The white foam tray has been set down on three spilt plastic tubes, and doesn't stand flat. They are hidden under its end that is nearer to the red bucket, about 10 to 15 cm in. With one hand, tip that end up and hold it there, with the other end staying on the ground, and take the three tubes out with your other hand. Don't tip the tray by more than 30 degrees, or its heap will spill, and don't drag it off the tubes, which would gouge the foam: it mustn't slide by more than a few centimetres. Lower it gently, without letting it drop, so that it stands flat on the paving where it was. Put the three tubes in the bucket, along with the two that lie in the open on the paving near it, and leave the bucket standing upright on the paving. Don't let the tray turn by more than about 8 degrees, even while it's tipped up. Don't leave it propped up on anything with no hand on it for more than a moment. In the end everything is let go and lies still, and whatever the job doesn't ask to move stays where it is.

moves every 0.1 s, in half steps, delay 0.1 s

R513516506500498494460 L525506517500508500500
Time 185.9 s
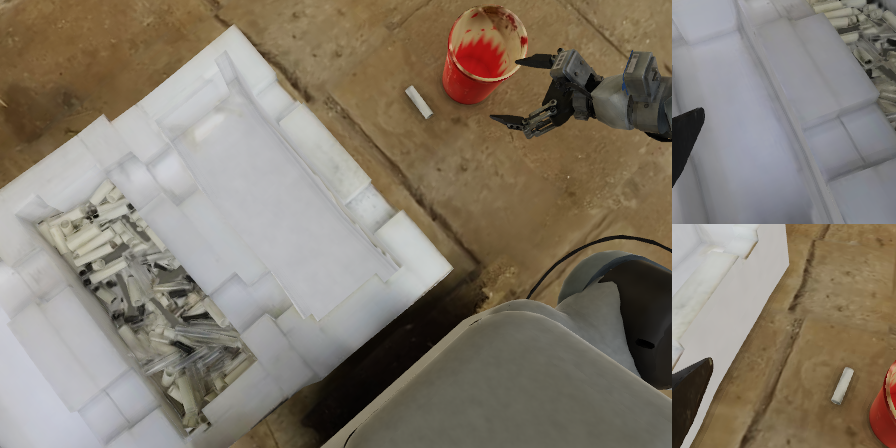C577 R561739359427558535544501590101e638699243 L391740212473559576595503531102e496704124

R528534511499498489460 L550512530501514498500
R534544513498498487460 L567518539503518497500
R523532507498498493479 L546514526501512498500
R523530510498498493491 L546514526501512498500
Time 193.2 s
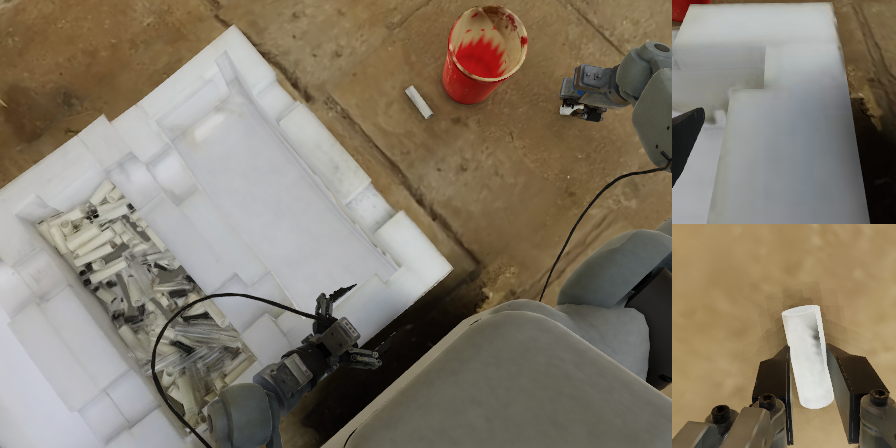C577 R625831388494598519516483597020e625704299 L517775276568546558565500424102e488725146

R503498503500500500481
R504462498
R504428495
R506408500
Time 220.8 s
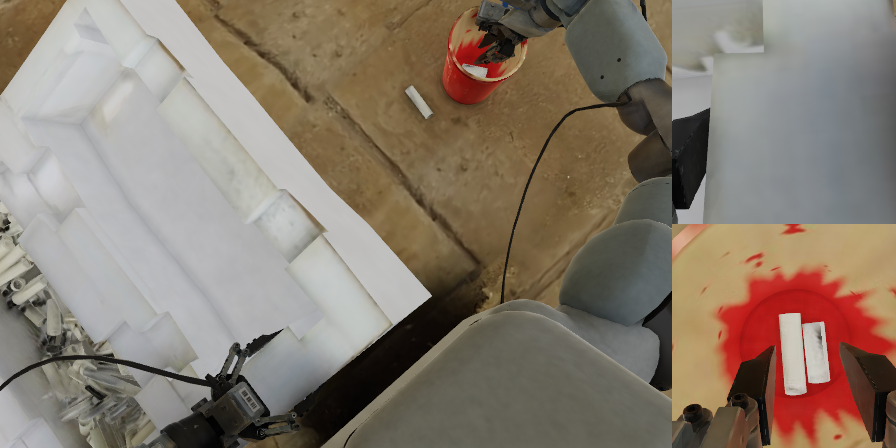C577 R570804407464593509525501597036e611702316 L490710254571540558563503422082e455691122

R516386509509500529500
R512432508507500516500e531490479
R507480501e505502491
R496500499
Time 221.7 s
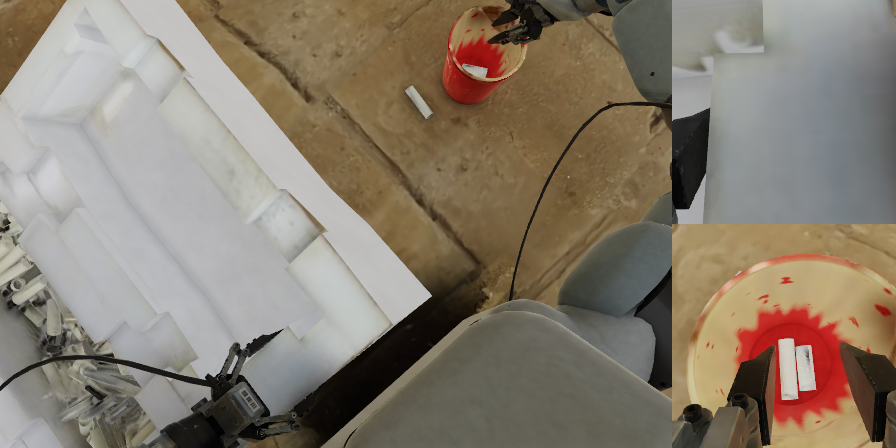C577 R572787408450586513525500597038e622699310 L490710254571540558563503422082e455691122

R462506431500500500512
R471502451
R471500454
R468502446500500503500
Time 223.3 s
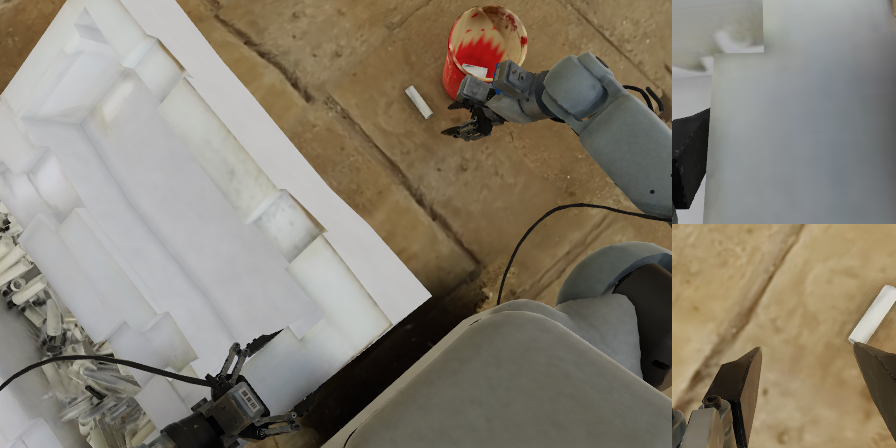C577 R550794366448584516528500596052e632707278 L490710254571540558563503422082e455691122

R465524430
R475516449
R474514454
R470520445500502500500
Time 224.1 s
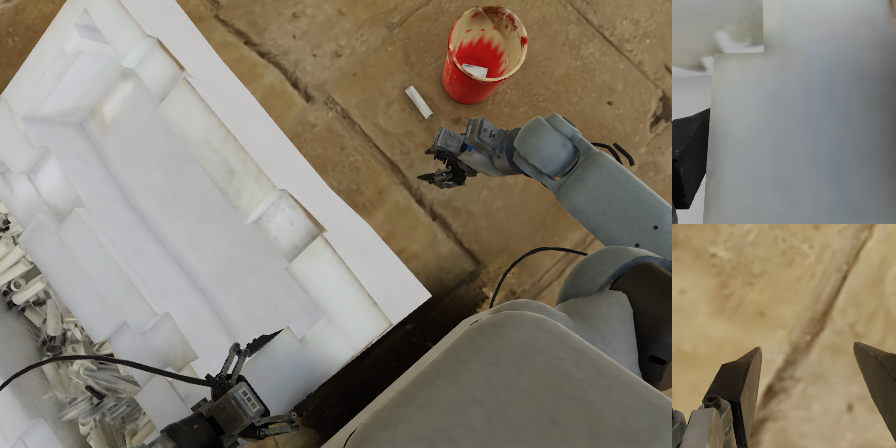C577 R539801346448584517530500595052e631710265 L490710254571540558563503422082e455691122

R466524429
R474514451
R474514454499502502500
R472520447
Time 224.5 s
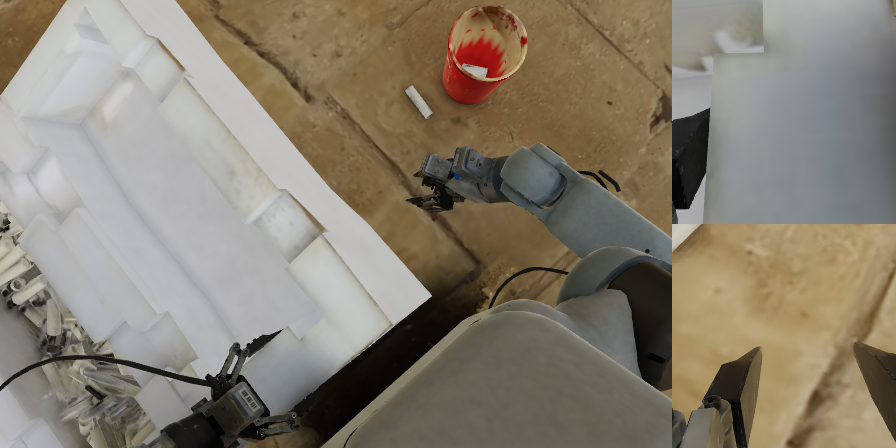C577 R534805336447583518531500595052e630712258 L490710254571540558563503422082e455691122

R463524429
R475516452
R475514452500502503500
R472520447
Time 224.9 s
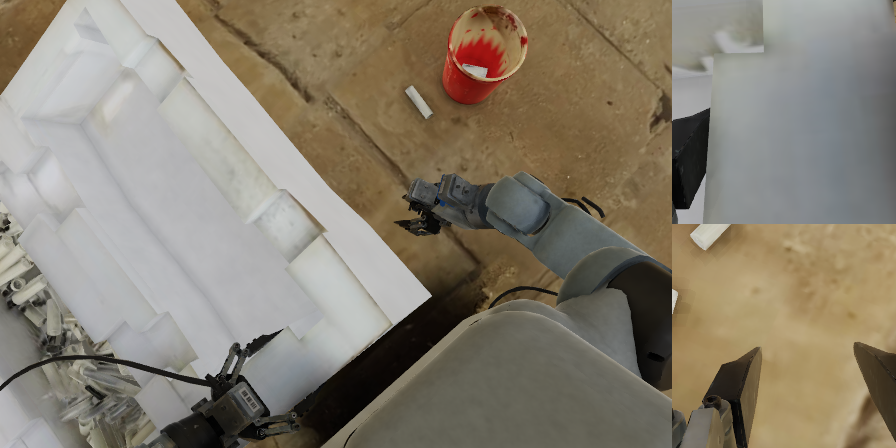C577 R528809326447583518532500595052e627713251 L490710254571540558563503422082e455691122

R465524427
R475514452
R474514454
R469518447502502501500
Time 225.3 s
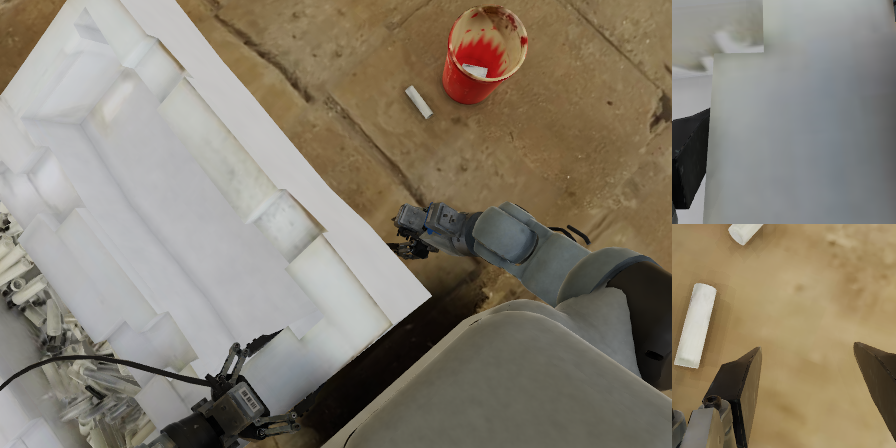C577 R523813315447583519533500594052e625714244 L490710254571540558563503422082e455691122

R465522433
R478518449
R481514460
R483512464
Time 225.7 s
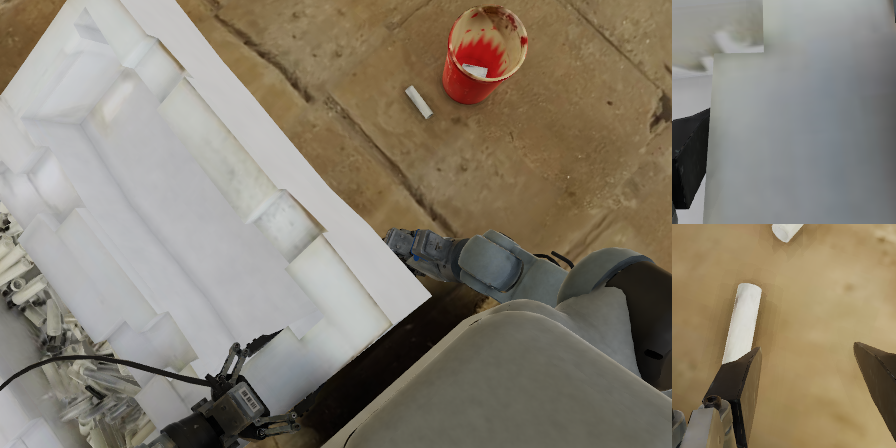C577 R518817305446582520534500594052e622715239 L490710254571540558563503422082e455691122

R483512462
R488512471499502502500e505498504
R488510477e506498511
R493508481
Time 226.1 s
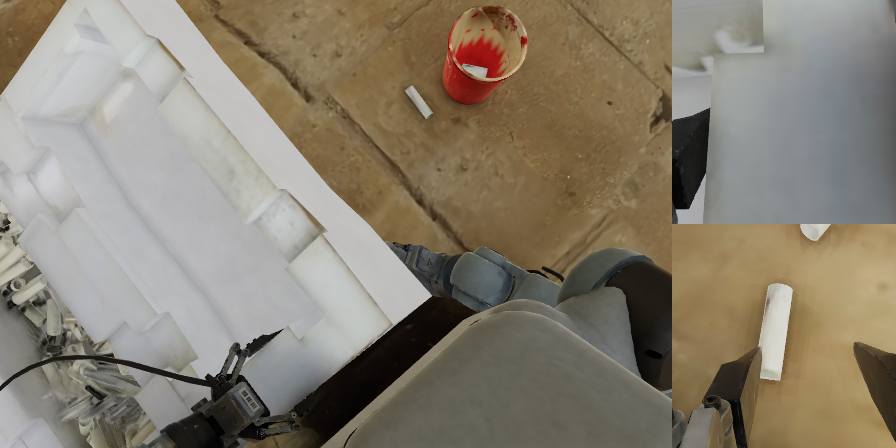C577 R515818300446582520535500594052e621715237 L490710254571540558563503422082e455691122

R493504486
R494504489
R494504489
R494504489e507500514
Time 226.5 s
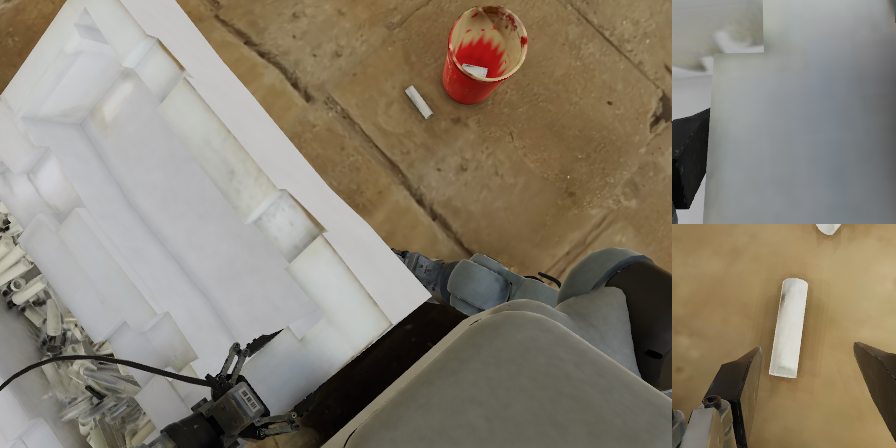C577 R514820297446582520535500594052e621715237 L490710254571540558563503422082e455691122

R494504489e508500518
R497504492
R495502496
hold
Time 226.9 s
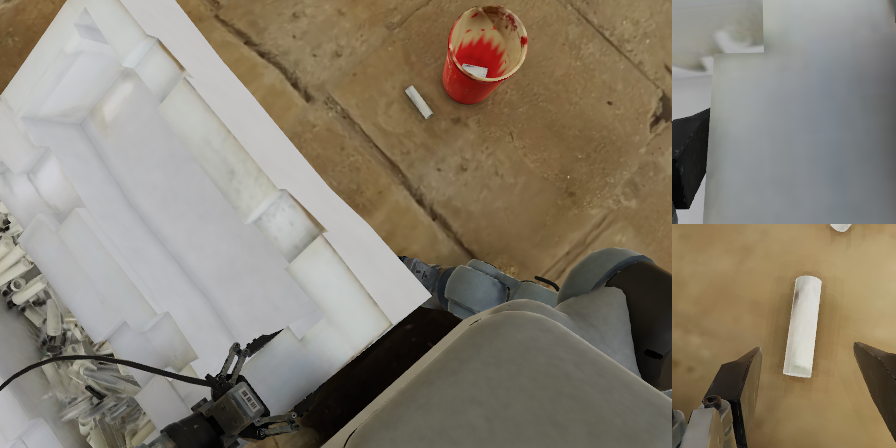C577 R513821295446582520535501594052e622715239 L490710254571540558563503422082e455691122

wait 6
R488522505
R474542509
R467554511
R467556508
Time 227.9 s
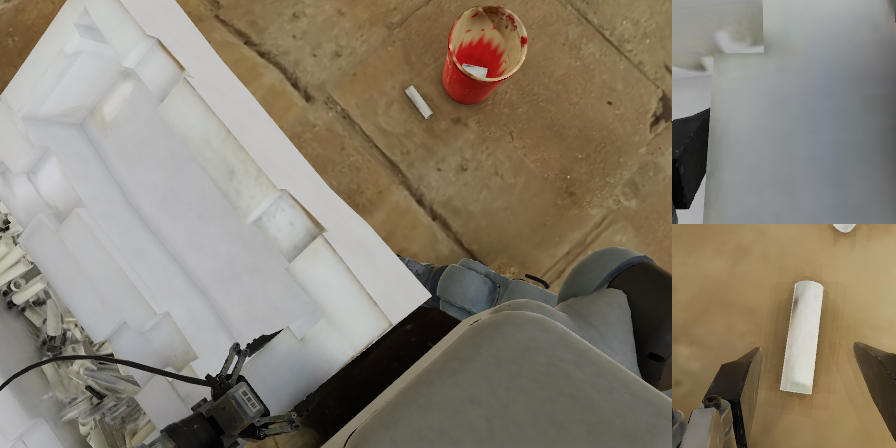C577 R509826296446582520535500594052e618718241 L490710254571540558563503422082e455691122

R482534503500500500460e480518523
R494512498500500500460e498506517
R501504498500500500460
R500500500500500500477
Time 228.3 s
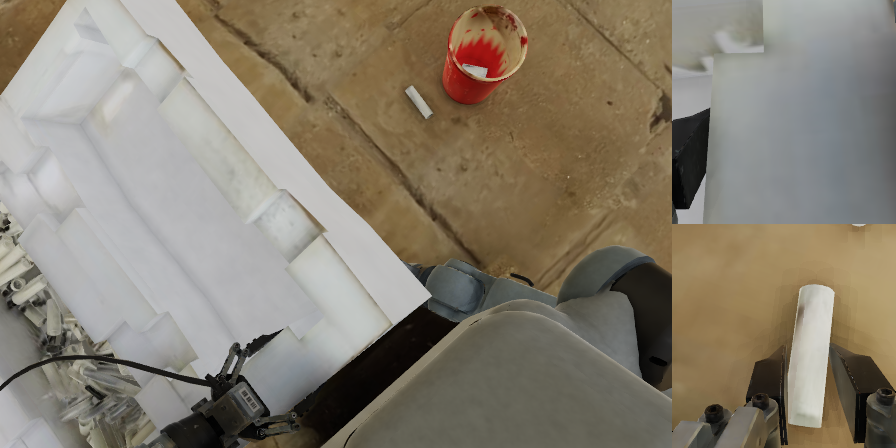C577 R506831297446582520535500594024e615722244 L490710254571540558563503422082e455691122

R500500500500500500482
R500498500500500500482
R500498500500500500482
R516472506
R533444510
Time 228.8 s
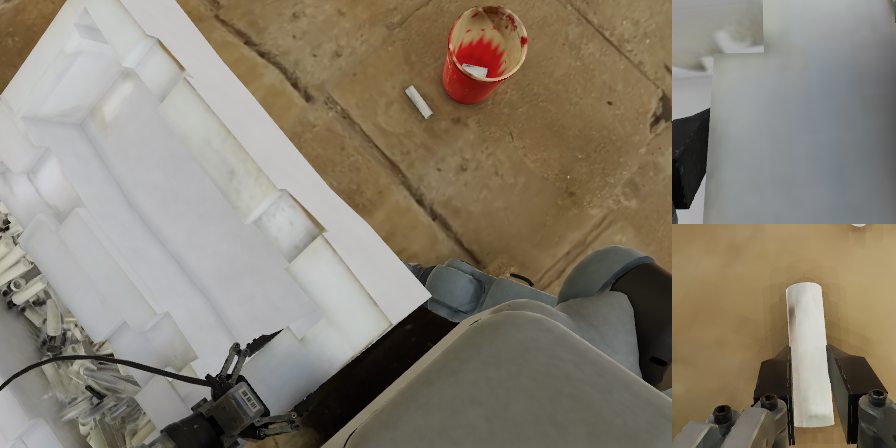C577 R506831297446582520535500594019e616721244 L490710254571540558563503422082e455691122

R544428517
R542426515
R523454510
R507482504
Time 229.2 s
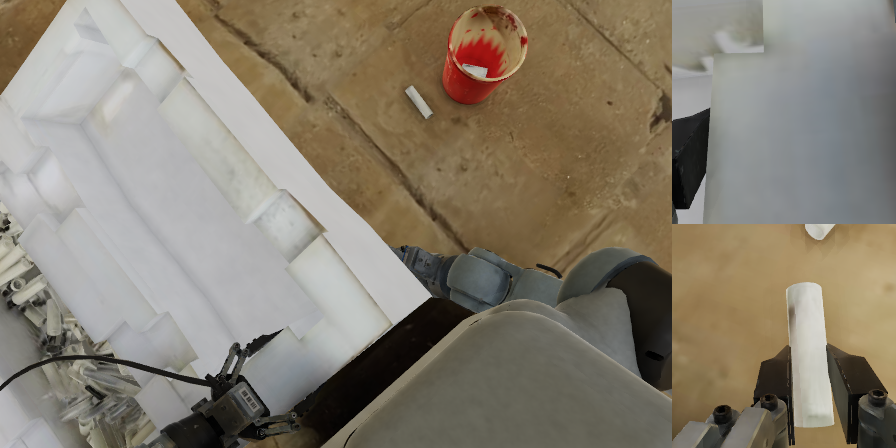C577 R514819300446582520535500594019e624715244 L490710254571540558563503422082e455691122

hold
hold
hold
R516490524
R528482550498502499490
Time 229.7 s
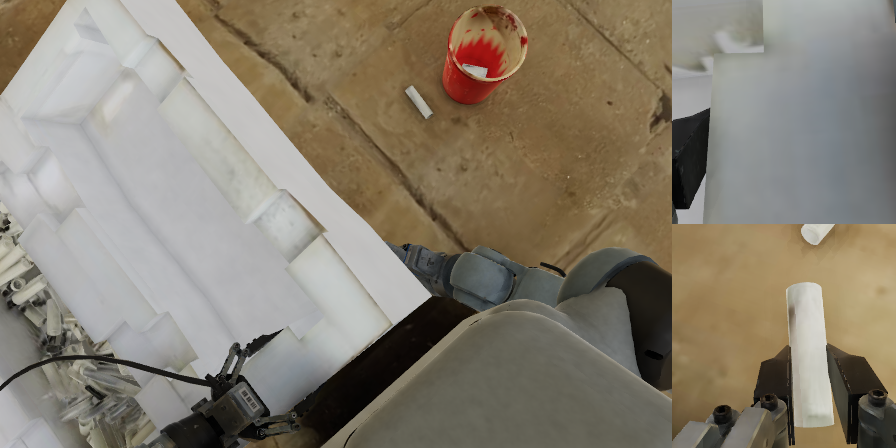C577 R515817300445582520535501594019e625714244 L490710254571540558563503422082e455691122

R535476570501504496490
R519482545
R516480546
R527480552498502499490
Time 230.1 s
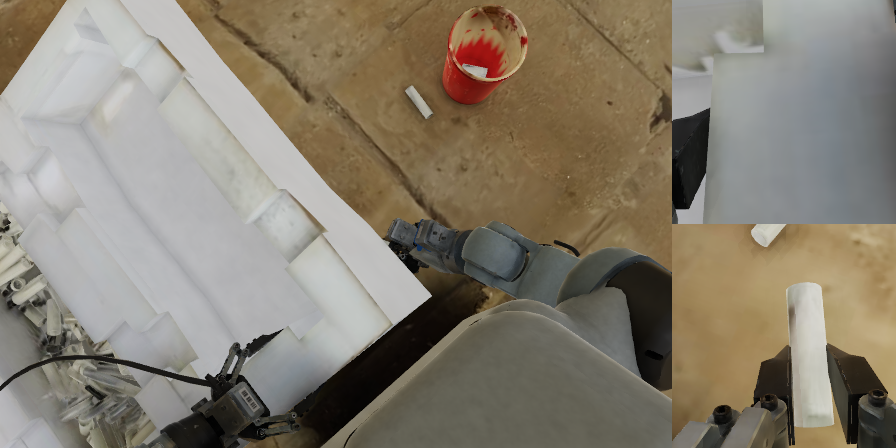C577 R520814310448583521536500593019e627713248 L490710254571540558563503422082e455691122

R534476571
R519482548
R521482547501502498490
R527480552
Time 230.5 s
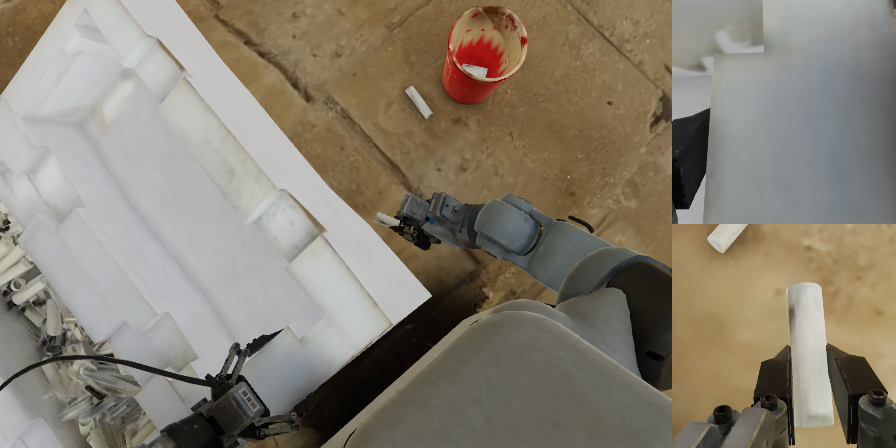C577 R525810320448583521537500593019e630711253 L490710254571540558563503422082e455691122

R534474571501504498490
R522484548
R522486545
R527482552498502499490
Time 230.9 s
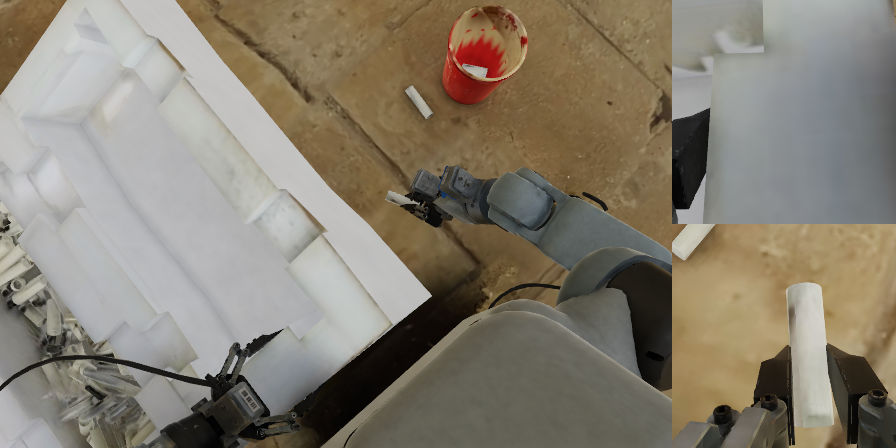C577 R531806330449584520539501592019e632709258 L490710254571540558563503422082e455691122

R537476571501504496490e516482548
R521484547e513484537
R523486546
R529484552498502499490
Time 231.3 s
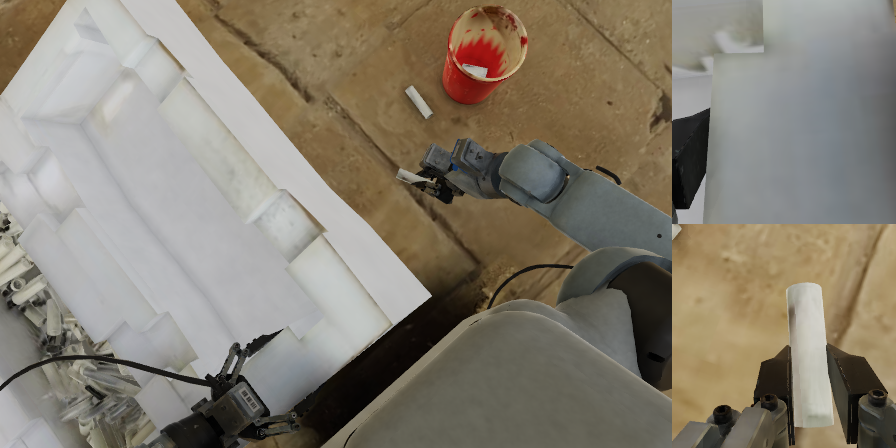C577 R535803339451584521540500592019e634707264 L490710254571540558563503422082e455691122

R537476571501504496490
R522484548
R522484545e510480538
R529482552498502499490e513472546
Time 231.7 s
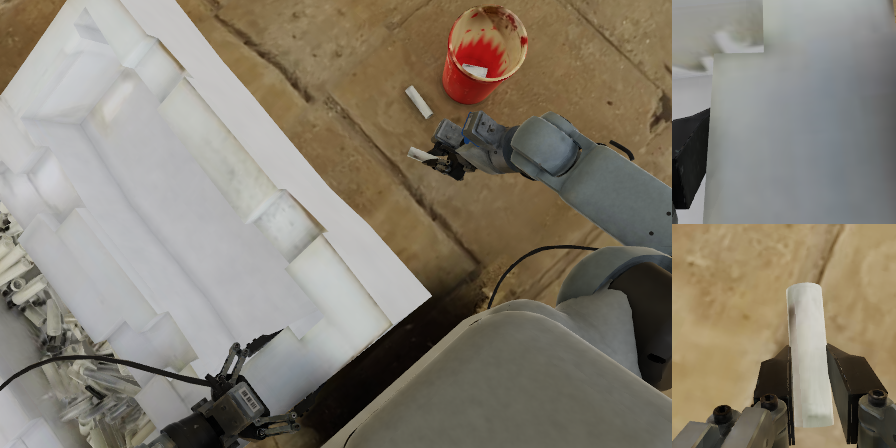C577 R541799350452585521541501591019e636704271 L490710254571540558563503422082e455691122

R539480568
R523486546500502497490
R523486546500504497490
R527482552e508472543
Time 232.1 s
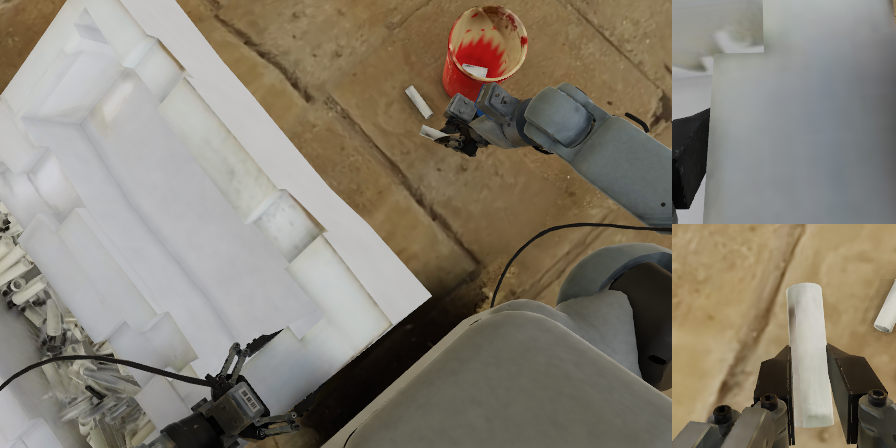C577 R547796360454586521542501591019e638700279 L490710254571540558563503422082e455691122

R537476571501504498490e510462553
R526486549
R524488542
R528484553498502499490
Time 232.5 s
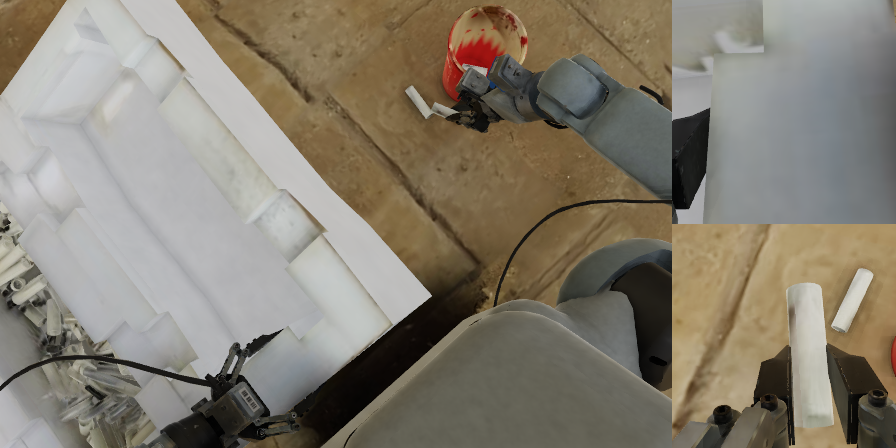C577 R552792369455587521544501590019e639695286 L490710254571540558563503422082e455691122

R537478574e500464552
R524486549500504497490e503466542
R529494543
R529496549498502499490
